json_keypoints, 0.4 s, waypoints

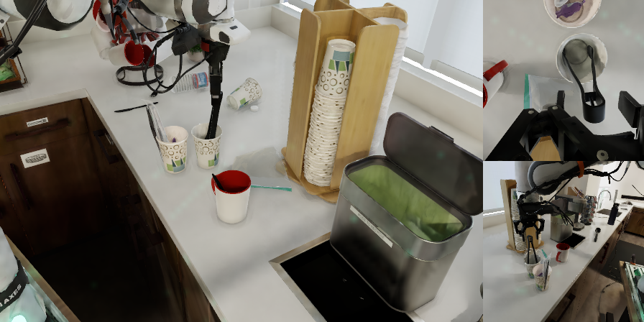R 642 94 221, -2 2 -100, 70 71 0, 60. Camera -33 -613 749, 59 53 -61, 68 -73 1
{"arm": {"points": [644.4, 91.7, 341.4, 614.3, 65.5, 221.4, 670.3, 122.2, 221.4]}}

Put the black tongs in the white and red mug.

{"arm": {"points": [645.5, 94.3, 305.9, 617.0, 65.7, 186.0, 674.2, 121.6, 185.8]}}
